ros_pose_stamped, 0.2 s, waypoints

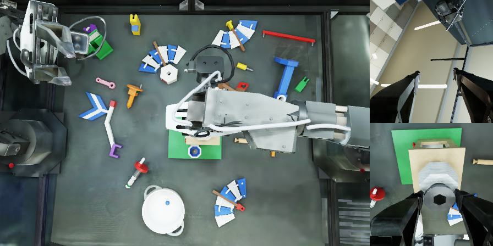R 40 -38 190, 0 -1 -100, -2 -100 1, 38. L 130 209 319, -56 -78 30, 77 -34 54, 43. Camera 2 -4 694, 9 2 -100, 1 -100 -2
right_pose: {position: {x: 0.0404, y: -0.0381, z: 0.1898}, orientation: {x: 1.000, y: -0.008, z: 0.002, w: 0.003}}
right_gripper: {position: 0.0378}
left_pose: {position: {x: 0.1298, y: 0.2088, z: 0.3191}, orientation: {x: 0.584, y: 0.102, z: -0.575, w: 0.564}}
left_gripper: {position: 0.0427}

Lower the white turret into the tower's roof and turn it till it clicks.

right_pose: {position: {x: 0.0425, y: -0.0379, z: 0.1906}, orientation: {x: 1.000, y: -0.008, z: 0.002, w: 0.002}}
right_gripper: {position: 0.0000}
left_pose: {position: {x: 0.1291, y: 0.2086, z: 0.3194}, orientation: {x: 0.588, y: 0.101, z: -0.572, w: 0.562}}
left_gripper: {position: 0.0428}
